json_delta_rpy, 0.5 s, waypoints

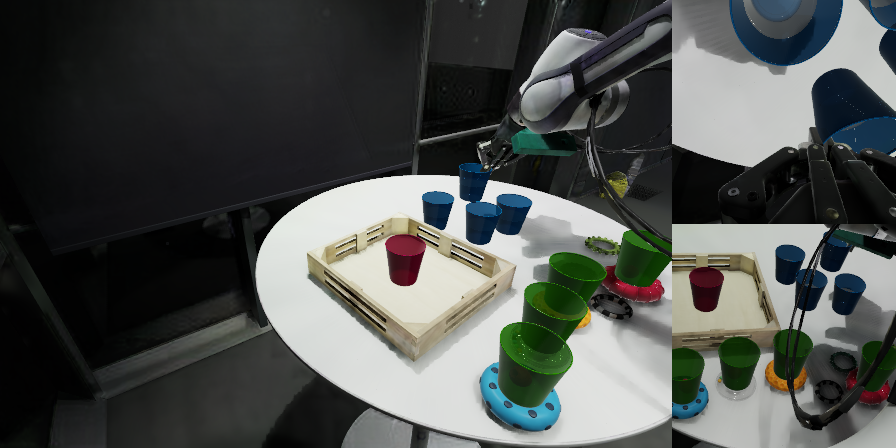R 808 -180 127, 45 -4 -89, 37 92 15, 5. Camera 286 563 448, 76 -42 -49, -51 -86 -4

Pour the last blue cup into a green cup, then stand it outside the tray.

{"arm": {"position": {"x": 5.2, "y": 3.0, "z": -39.9}, "rotation": {"roll": -2.7, "pitch": -1.7, "yaw": 3.2}, "grip": 0.00}}
